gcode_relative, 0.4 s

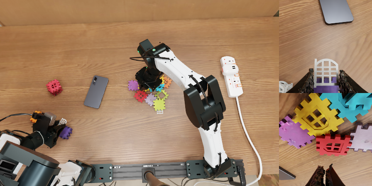R 349 15 65, -22 32 -92, -69 -72 -8, 0. L 196 366 79, 57 -46 -68, -52 -85 14, 27. Camera 33 32 908, 33 0 -94, -4 -100 -1

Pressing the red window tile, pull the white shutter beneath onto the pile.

T2 G91 G1 X-14.6 Y34.2 Z-2.0 A0.4 B-0.2 C1.0 S22.7
